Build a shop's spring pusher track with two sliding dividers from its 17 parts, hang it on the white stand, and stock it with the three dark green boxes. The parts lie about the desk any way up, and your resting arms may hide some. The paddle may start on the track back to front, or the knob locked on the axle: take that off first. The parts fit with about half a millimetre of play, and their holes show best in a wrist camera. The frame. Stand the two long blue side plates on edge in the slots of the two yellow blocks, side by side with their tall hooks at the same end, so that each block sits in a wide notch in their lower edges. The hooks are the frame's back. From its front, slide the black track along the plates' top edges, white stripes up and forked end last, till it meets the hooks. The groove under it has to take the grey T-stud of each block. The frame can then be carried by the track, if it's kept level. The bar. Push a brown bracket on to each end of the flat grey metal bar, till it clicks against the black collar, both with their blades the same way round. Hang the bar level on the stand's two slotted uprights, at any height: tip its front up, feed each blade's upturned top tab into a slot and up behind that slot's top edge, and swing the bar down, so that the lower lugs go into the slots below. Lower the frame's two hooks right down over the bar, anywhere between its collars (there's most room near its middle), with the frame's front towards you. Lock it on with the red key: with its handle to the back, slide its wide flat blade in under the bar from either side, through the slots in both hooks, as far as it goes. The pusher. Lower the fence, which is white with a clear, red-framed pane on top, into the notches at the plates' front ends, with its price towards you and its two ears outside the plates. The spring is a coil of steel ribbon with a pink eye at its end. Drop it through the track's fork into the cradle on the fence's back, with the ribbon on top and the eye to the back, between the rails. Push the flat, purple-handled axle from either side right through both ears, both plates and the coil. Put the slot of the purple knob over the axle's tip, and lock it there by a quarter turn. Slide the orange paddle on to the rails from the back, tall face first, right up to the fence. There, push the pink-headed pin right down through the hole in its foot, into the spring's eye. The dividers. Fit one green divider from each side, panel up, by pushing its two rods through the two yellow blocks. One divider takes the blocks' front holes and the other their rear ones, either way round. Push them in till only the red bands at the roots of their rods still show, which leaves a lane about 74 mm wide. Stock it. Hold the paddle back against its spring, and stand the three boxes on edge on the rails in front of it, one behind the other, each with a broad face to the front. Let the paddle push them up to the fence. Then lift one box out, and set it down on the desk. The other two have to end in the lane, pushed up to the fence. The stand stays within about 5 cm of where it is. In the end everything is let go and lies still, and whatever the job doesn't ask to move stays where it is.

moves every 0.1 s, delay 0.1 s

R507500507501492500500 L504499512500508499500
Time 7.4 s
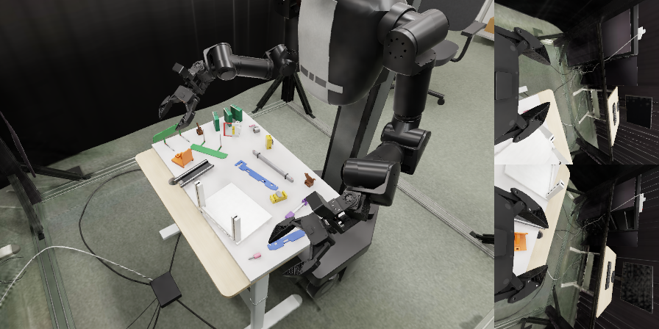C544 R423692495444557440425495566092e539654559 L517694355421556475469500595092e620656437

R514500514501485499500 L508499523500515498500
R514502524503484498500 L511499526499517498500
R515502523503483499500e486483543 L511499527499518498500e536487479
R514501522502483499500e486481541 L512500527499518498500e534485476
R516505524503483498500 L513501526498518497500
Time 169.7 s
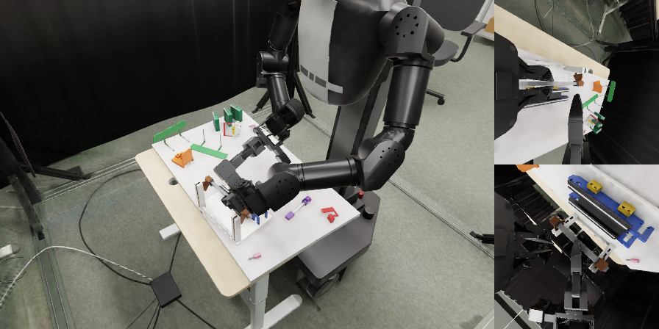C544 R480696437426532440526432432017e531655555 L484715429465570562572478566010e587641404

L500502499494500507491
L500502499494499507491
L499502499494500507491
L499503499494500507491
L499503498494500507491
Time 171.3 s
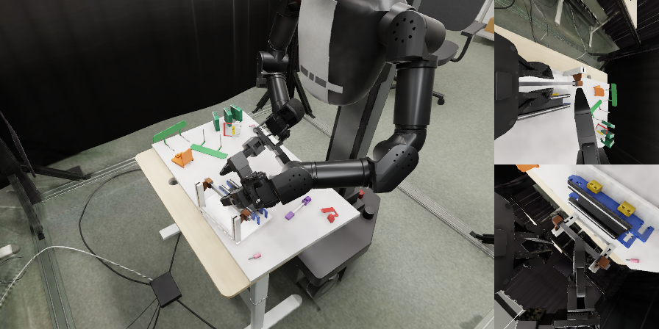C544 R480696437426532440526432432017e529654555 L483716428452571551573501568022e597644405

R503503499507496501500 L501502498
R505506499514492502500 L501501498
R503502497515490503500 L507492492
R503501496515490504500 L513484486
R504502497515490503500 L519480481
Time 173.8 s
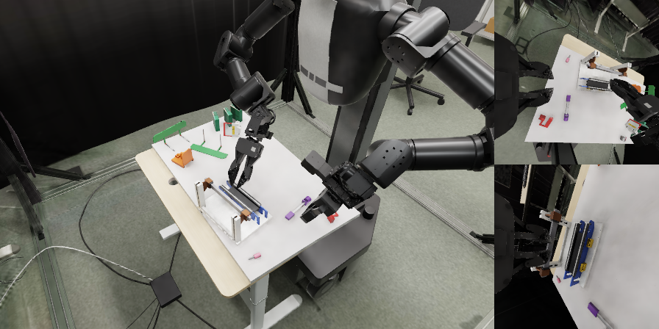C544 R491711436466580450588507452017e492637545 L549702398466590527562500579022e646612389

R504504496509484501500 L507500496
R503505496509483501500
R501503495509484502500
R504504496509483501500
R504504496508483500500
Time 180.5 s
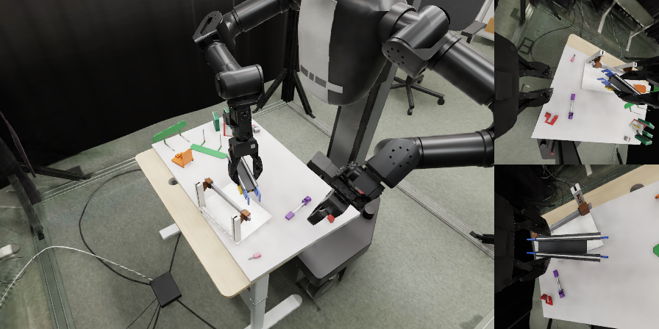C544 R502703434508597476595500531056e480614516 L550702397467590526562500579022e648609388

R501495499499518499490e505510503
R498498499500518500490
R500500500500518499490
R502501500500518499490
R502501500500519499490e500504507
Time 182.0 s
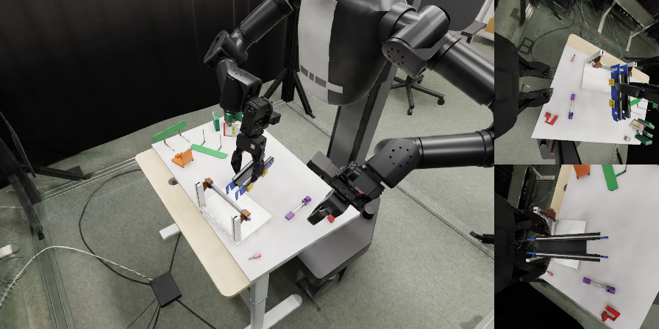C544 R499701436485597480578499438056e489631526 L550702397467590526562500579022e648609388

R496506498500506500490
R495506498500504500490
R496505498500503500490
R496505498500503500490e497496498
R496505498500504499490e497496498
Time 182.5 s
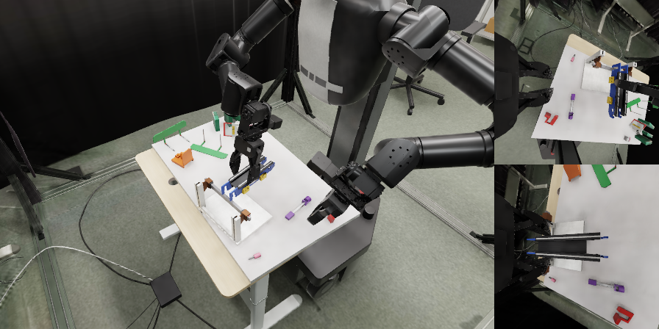C544 R497704435484597481571499429056e490633527 L550702397467590526562500579022e648609388

R494505500500503500490
R496504500
R499502500
hold
hold
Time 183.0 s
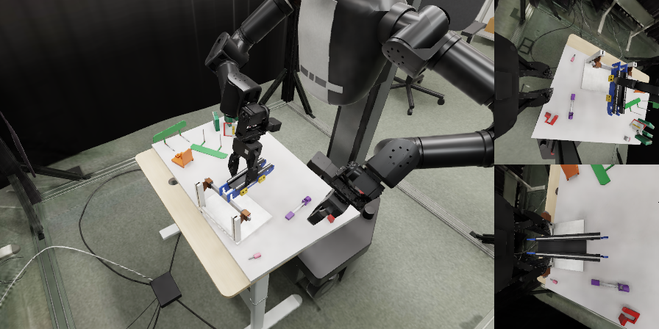C544 R495705435483597482569498428056e490633527 L550702397467590526562500579022e648609388

R501502500
R501502500
R501502500
R501503500
R501503500
R501503500
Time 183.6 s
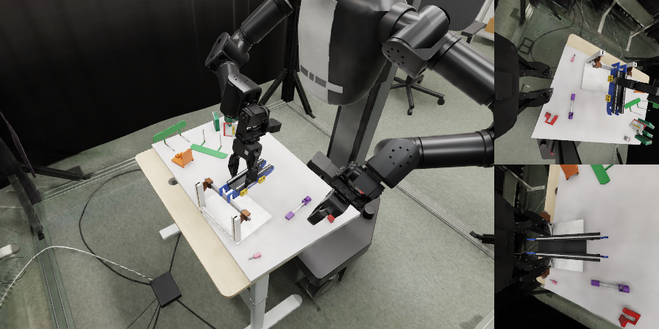C544 R495707435483597482569499428056e490633527 L550702397467590526562500579022e648609388

R501503499
R501503499
R501503500
R500503500
R500503500
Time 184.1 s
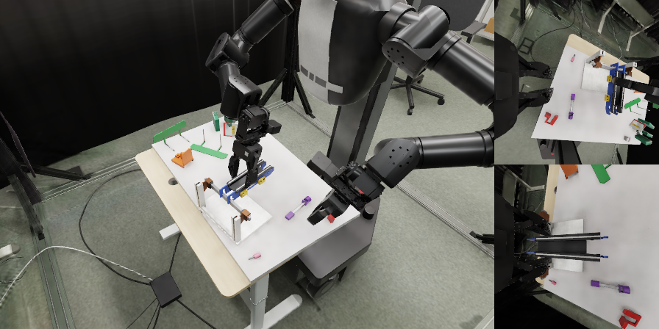C544 R495708435483597482569498428056e490633526 L550702397467590526562500579022e648609388

R500502500
hold
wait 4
R500502500
R500504500
R500504500
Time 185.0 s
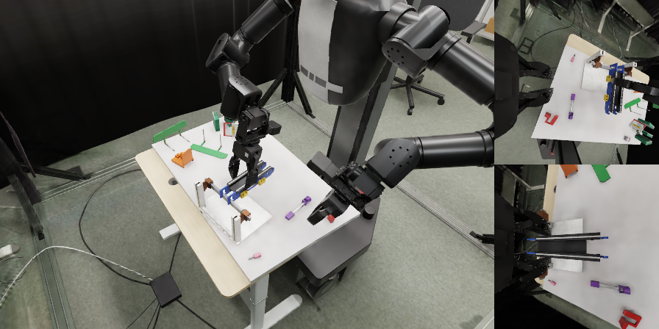C544 R495709435483597482569499428056e490633526 L550702397467590526562500579022e648609388

R501503500
R501503499
R500504500
R500503500
R500503500
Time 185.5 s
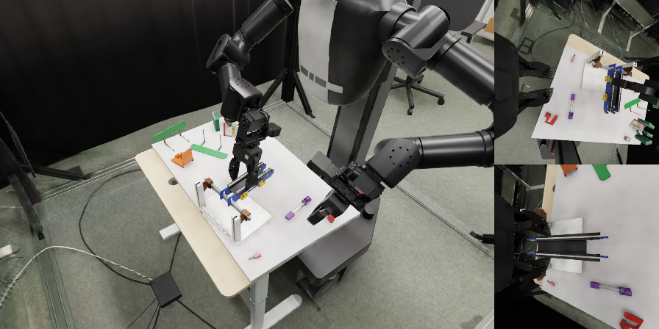C544 R495711435483597482569499428056e491634526 L550702397467590526562500579022e648609388

R501503500
R501504500
R500504500
R500503500
R501503499
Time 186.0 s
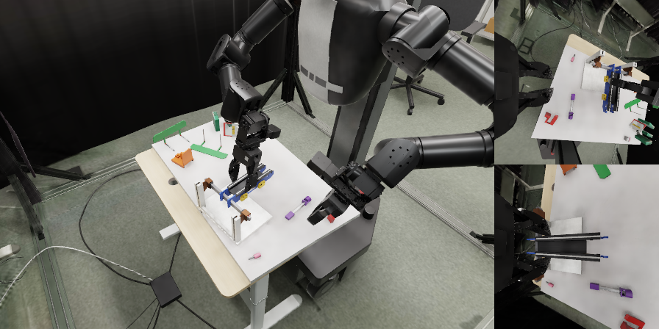C544 R495713435483597482569499428056e491634526 L550702397467590526562500579022e648609388

R501503499
R500503500
R500504500
R500504500
R500503500
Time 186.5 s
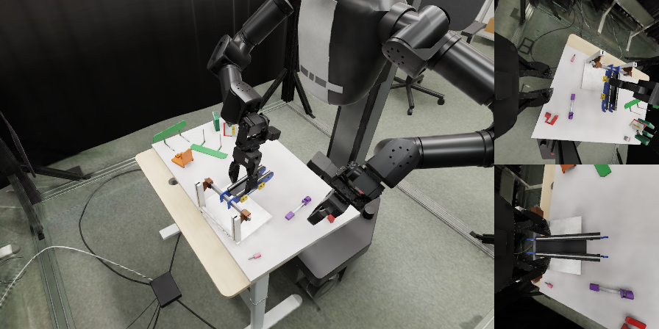C544 R495715435483597482569499428056e491634526 L550702397467590526562500579022e648609388

hold
Re497496499
Re497496499
hold
hold
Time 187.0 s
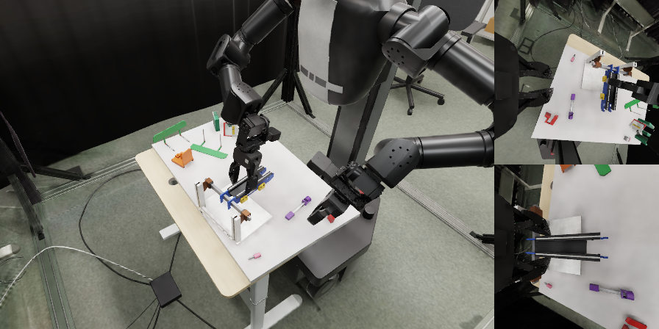C544 R496715435483597482569499428056e491634525 L550702397467591526562500579022e648609388

hold
R500500500500500500514
R500500500500500500514
R500500500500500500512
R500500500500500500505
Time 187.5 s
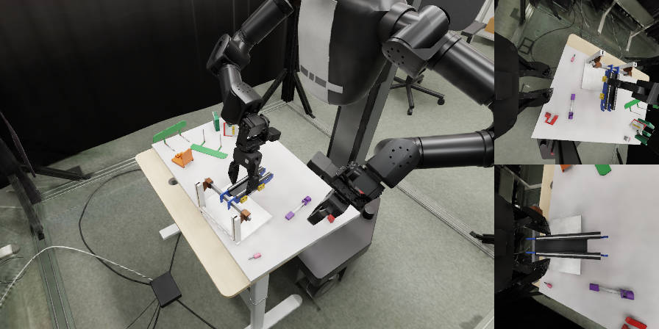C544 R496715435483597482569498428065e491634525 L550702397467591526562500579022e648609389

hold
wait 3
L508508507500493500509
L515516514500485499509
R501492502 L520519524501483499514
R503483504 L518517523500483500510
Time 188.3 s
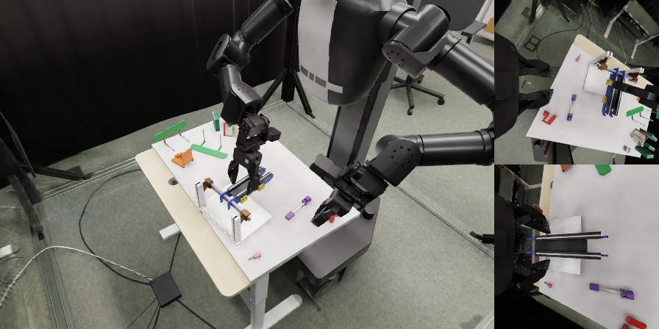C544 R496715435483597482569498428068e491634526 L554707399464591520550500587030e652612394

R503479503 L519518522501482500512
R503479502 L519518522501482500508
R501487501 L519519522501483500505
R499495499 L518518522501483501500
L520519521501482501500
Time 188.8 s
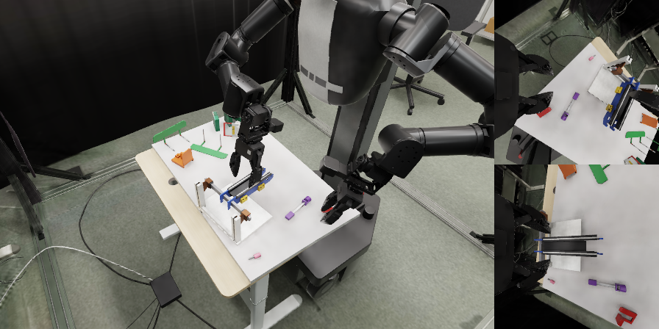C544 R497707436483597482569498428068e489633528 L563716408459591507521502598042e662622413

L521519522501482501500
L520519521501482502500
L520520522502482502500
L515513514502489501500
L513511513501491501500
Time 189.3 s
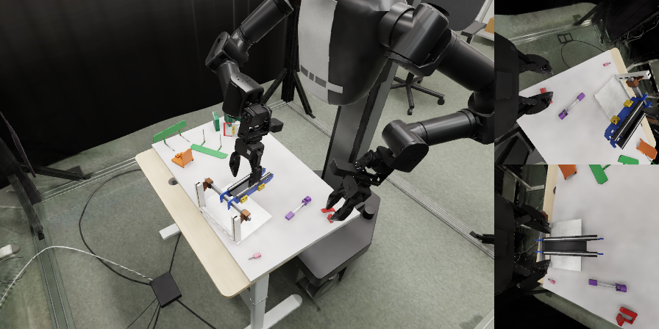C544 R497707436483597482569498428068e489633528 L573726418456590495489500599042e669624438

L512511510500489502500
L515514514502489501500
L509508508501494500500
L507506506500495500500
L506506506500494501500
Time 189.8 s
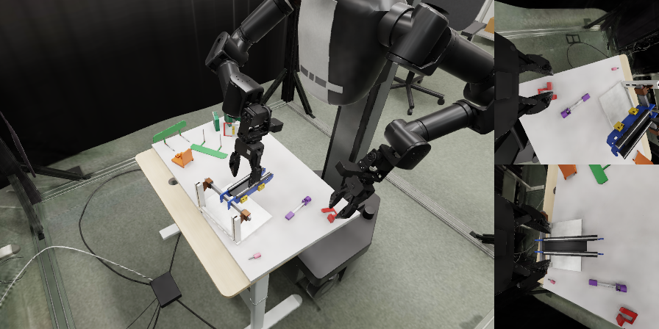C544 R497707436483597482569498428068e489633528 L577730421455588488475500597042e671623449

L508508509501494500500
L507506506500495500500
L506505505500496500500
L507505506500496500500
L506505505500496501500
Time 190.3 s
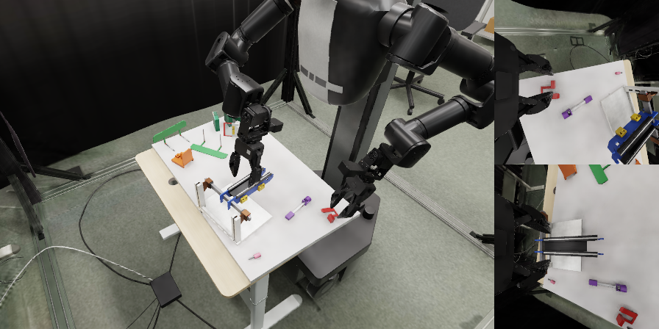C544 R497707436483597482569498428068e489632528 L580732424455588484467500594042e671622455

L505504505501496500500
Re496496499 L504503503
Re496496499
hold
R503500500
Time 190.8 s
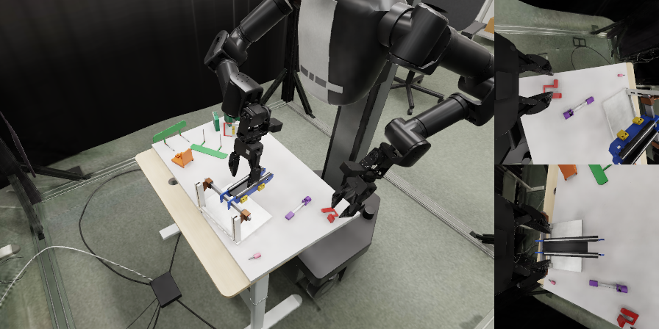C544 R496707436483597482569499427068e488632528 L581733425456588484464499593042e670622457

R502500500
hold
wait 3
L496508499
L491515498500501501500
L489516496
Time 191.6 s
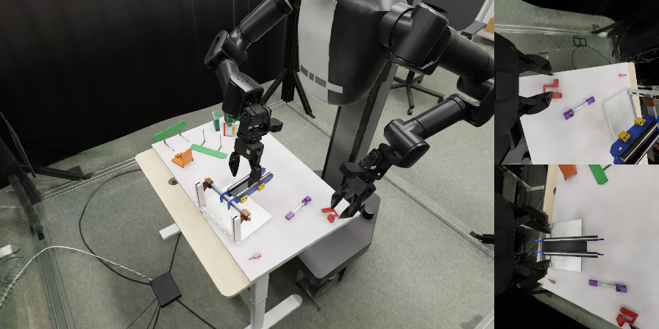C544 R497707436483597482569498428068e488632528 L580737425455588484464499593042e669623457

L491515497
L495508498500500500460
L497502499500500500460
L499500499500500500467
L499500499500501500476
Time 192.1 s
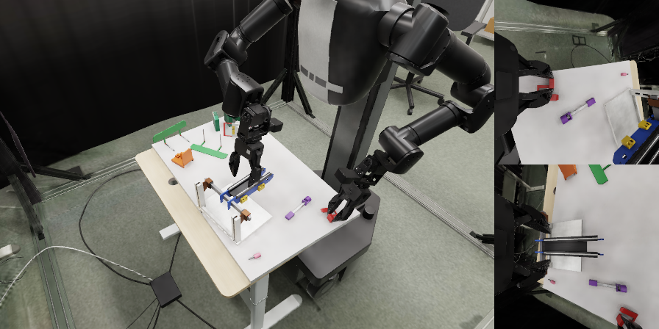C544 R497707436483597482569498428068e488632528 L578740424455588484464499593025e667627456

L499500500500501500475
L499499499500500500476
L499493499
L500487499
L499479498e509489495
L500474498e510487495
L499482497
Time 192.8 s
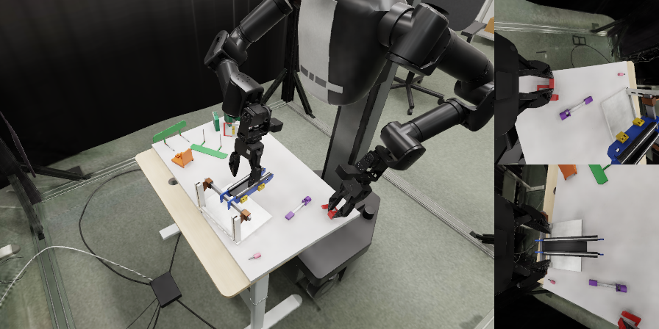C544 R497707436483597482569498428068e488632528 L578735425455588484464498593025e668625456

L499493498
L501499498
hold
hold
hold
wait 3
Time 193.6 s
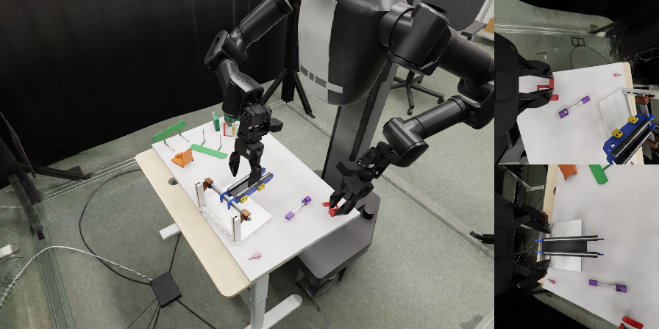C544 R497707436483597482569498428068e488632531 L578731424455588484464499593025e670623453

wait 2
R501499503493502496500 L487494503503506505490
R502499506487504492500 L475488506506511510490
R500500511486506491500 L472486503506513511490
R501498509485505490500 L473487502507513511490
R501498510485505490500 L472487501507512512490
R499498511485505490500 L472487501506512511490
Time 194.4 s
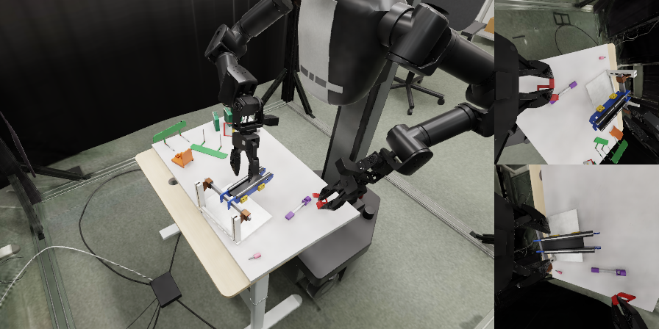C544 R498706439497590457560467427068e488632548 L563724428437577508488480597025e670624443

R502498510485504489500 L472488502506512511490
R500499511486505489500 L471487502506512513490
R500499511487504488500 L472488504507511513490
R500500511487504488500 L473489504507511512490
R498500511487504488500 L471488504506511513490
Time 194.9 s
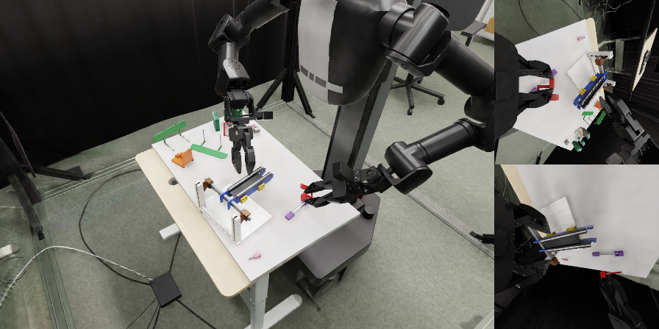C544 R500703443512573433545436438068e491630566 L548716431425558532515468594025e664629432

R500501512488503488500 L471488504506511513490
R499501511488503487500 L471488504506510513490
R500501511488502486500 L470487503506510514490
R499502512489502487463 L470487505507510515490
R498502511489502487463 L470488505507509514490
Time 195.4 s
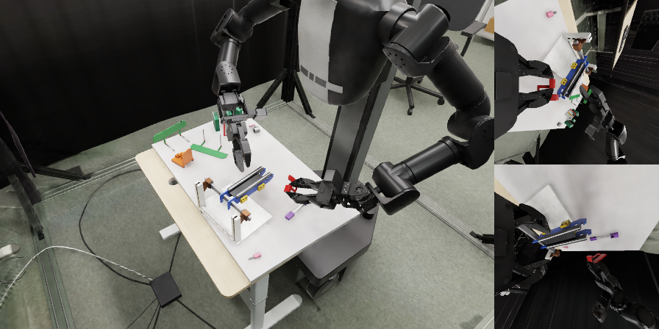C544 R500702447524550417524414455061e494628574 L534708434422533553543465584025e652639427

R499501511489501486465 L469488504506508514490
R499502510489500486483 L469487504506508515490
R500502509489499485493 L469487505507508515490
R500502509489499485500 L468487505507508515490
R498501508489499486500 L468487505507508515490
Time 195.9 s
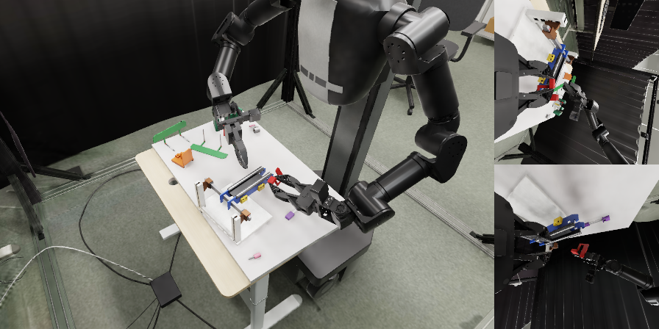C544 R501700452535521409498403477026e495632569 L520701437427505568564471571025e632650426

R500501509490498486500 L468487505507508515490
R500501507490497486500 L479493503504504509490
R500501505490497486500 L489498500
R505501491493498489500
R509501482496499494500
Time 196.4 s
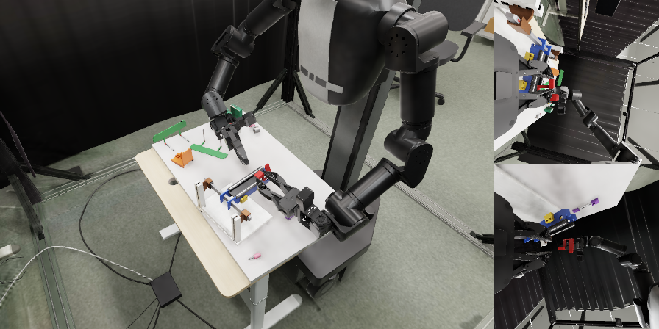C544 R502699455541495409475403494026e495637557 L512697438432491573572476565025e615654426

R509498483497499496500
R507499487
R505500488
R504498489
R503498491
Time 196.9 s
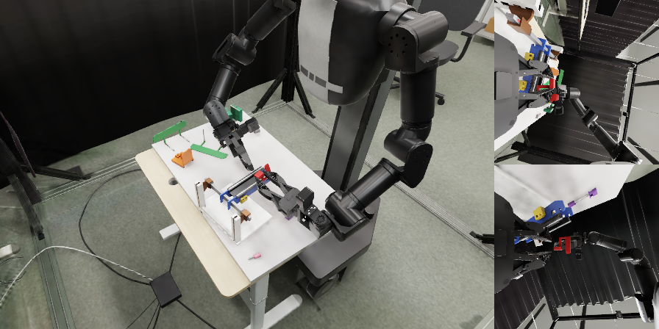C544 R506699447542491410470405496026e497640549 L511697438432491573572476565025e615654426

R502498492 Le501498494
R503498492 Le501498493
R503498491 L502502501
R503498492 L501501500
R502499495
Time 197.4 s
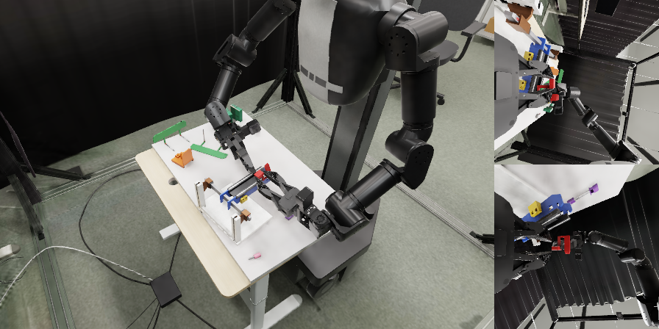C544 R508698444542491410471404496026e497641547 L512697438432490573573476564025e615654424

R500499497
hold
hold
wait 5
R503498494500500501500
R505496487500500502500
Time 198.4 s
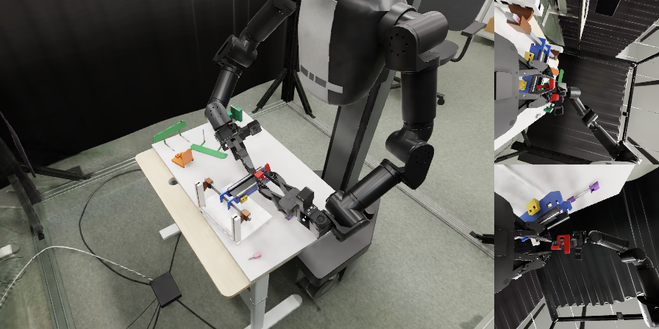C544 R508698443541491409471404496026e497641547 L512697438432491573573476564025e616654424

R507494486
R507496488
R506498489
R506498489
R503499494500500501474
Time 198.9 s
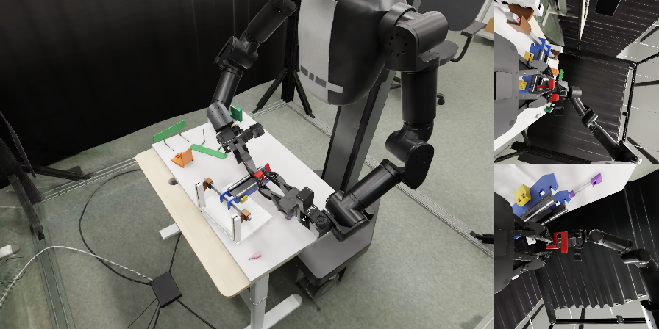C544 R511697436542491409472404496026e498642545 L512697438432491573573476564025e616654424

R501500498500500501474
R500500500500500500483
R500500501500500500489
R500500501500500500489
R500500501500500500489
L500501500500501500514
L500501500500501500514
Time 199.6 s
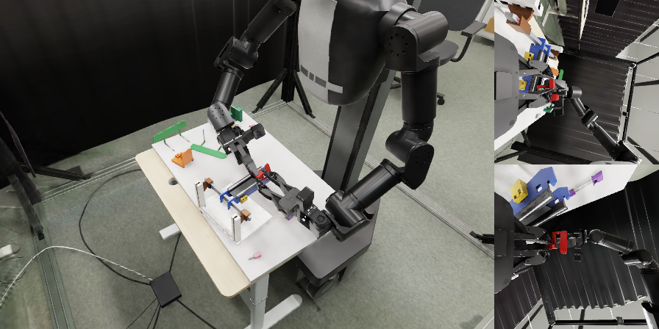C544 R511696435542492410473404496011e498642545 L512697438432490573573476564026e616654424

L500500500500500499512
L500499501500500500506
hold
hold
hold
